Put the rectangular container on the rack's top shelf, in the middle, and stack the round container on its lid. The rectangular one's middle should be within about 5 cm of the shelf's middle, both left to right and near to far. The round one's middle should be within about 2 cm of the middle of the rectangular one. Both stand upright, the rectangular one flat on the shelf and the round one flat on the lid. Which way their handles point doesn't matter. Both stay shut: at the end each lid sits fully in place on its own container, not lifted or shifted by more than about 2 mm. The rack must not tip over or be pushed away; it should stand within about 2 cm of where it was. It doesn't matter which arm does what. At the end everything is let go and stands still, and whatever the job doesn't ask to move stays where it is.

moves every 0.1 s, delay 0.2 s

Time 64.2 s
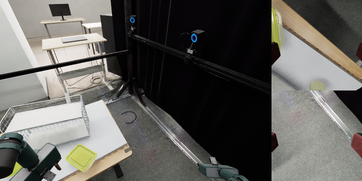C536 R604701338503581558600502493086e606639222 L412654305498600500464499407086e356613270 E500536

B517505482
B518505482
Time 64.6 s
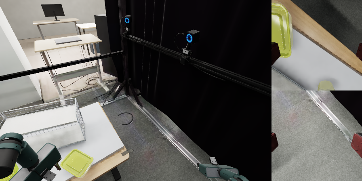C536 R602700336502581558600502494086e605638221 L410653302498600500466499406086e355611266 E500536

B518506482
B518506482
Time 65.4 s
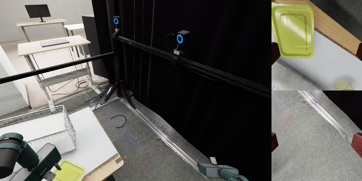C537 R605700336502581558600502495086e609637220 L413652300498600500466499406086e358611263 E500536

hold
hold
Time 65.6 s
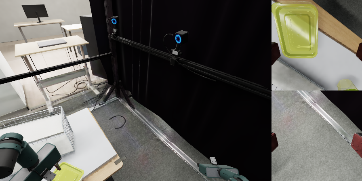C537 R606701337502581558600502494086e609639221 L414654302498600500466499406086e359612266 E500536

hold
hold
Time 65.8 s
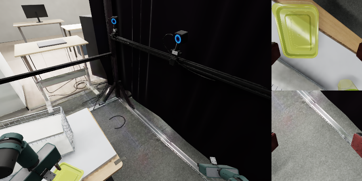C537 R606701337502581558600502494086e609639221 L414654302498600500466499406086e359612266 E500536

E722563
E722563
E676523
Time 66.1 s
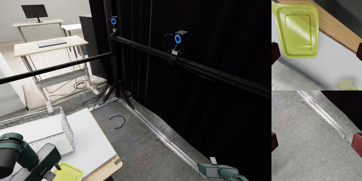C537 R606701337502581558600502494086e609639221 L414654302498600500466499406086e359612266 E506539

E606501
E535500
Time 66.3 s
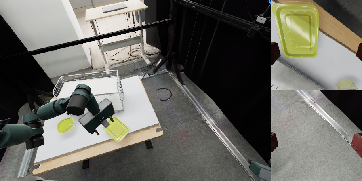C547 R629703292523581553590502457086e588640184 L437655331498600501433499426086e373614318 E528548

hold
hold
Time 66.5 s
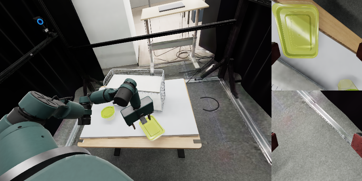C543 R643701243540581542570502429086e568639155 L477654345499600501412499453086e412612355 E544549

hold
L501514502e495505495
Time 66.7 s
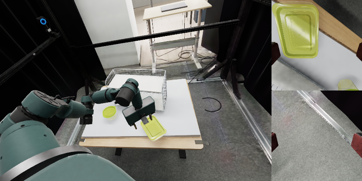C543 R643701241541581541569502428086e567639154 L478654345499600501411499454086e413613356 E544549

L501544507499500499500e484515483
L495566510499500500500e476522475
L490556508500501501500e480517478
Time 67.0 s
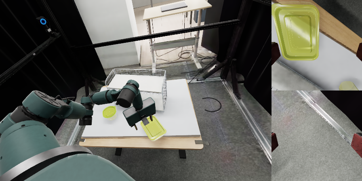C543 R643701240541581541569502428086e567639154 L479662346500600500410500455086e410615353 E544549

L493525503e491507490
L498505500
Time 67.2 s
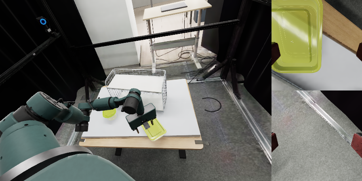C543 R643701241541581541569502428086e567639154 L477673348499600500410499456086e407618350 E544549

hold
hold
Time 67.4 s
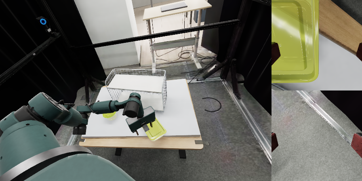C543 R643701241541581541569502428086e567639154 L476677348498600500410499456086e405620348 E544549

hold
L500502502501499500493
L500504504500499500493
L500505504500500500485
